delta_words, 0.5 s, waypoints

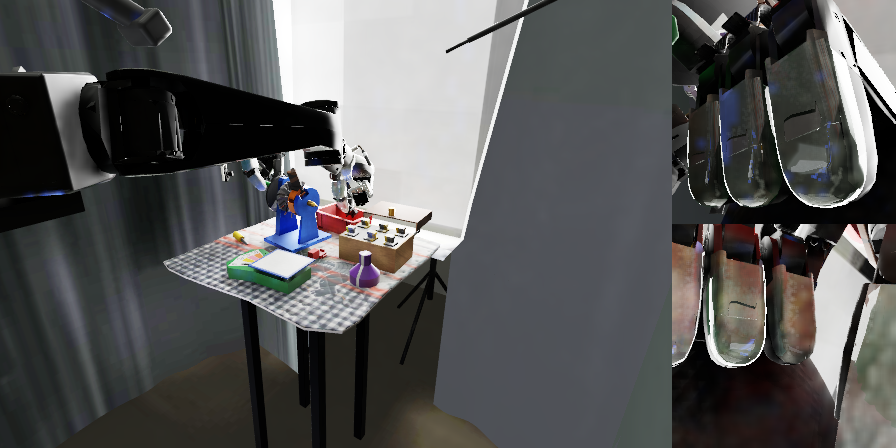R 30 348 1011, -54 76 36, -55 0 -83, 10, tips 52 90 63, 57 58 69, 21 78 1, 33 77 -15, 45 76 -30. L -176 278 975, 51 53 -67, 70 20 69, 15, tips 30 -100 66, 31 -62 74, 12 -85 1, 27 -83 -11, 43 -81 -24. Camera 416, 0 37 93, 100 0 0

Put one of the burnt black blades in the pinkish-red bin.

R right 5 down 22 near 2 cw 1 tipright 1 open 20t500507502i501495502 L left 4 down 5 near 3 cw 1 tipleft 2 close 15t500500500
